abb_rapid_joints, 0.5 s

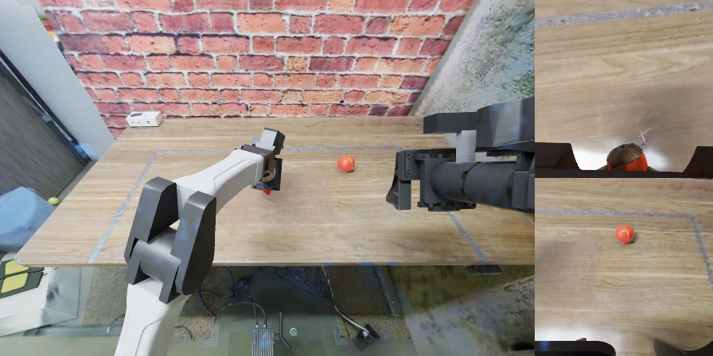R joints 0 72 71 -42 0 -1, 334 -252 215, 73 -1 -68, 0 -100 2, 73. L joints -24 138 116 -33 -11 -13, 532 35 24, 60 -6 -80, -13 -99 -2, 36. Camera 83 34 546, 69 0 -72, -2 -100 -1
T_ROB_R: MoveAbsJ [-0.1,72.1,70.8,-41.6,0.3,-0.8], vmax, fine, tool0;
T_ROB_R: g_MoveTo 73.4;
T_ROB_L: MoveAbsJ [-24.2,138.4,116.5,-32.6,-10.6,-13.1], vmax, fine, tool0;
T_ROB_L: g_MoveTo 36.1;

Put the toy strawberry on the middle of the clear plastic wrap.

T_ROB_R: g_MoveTo 74.0;
T_ROB_L: MoveAbsJ [-24.8,136.8,115.0,-32.8,-10.4,-13.1], vmax, fine, tool0;
T_ROB_L: g_MoveTo 31.1;
